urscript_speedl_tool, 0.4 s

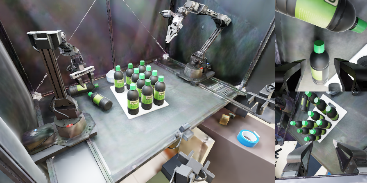R 182 258 885, -52 82 -25, 29 44 85, 56. L -316 503 769, 24 95 -20, 65 -1 76, 56. Camera 604, 0 59 81, 100 0 0

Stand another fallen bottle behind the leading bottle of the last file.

speedl(in_tool([0.000, 0.000, 0.000, 0.00, 0.00, 0.00]), a=5) # right
rq_move(40) # right
speedl(in_tool([0.000, -0.001, -0.001, 0.00, 0.00, 0.00]), a=5) # left
rq_move(40) # left
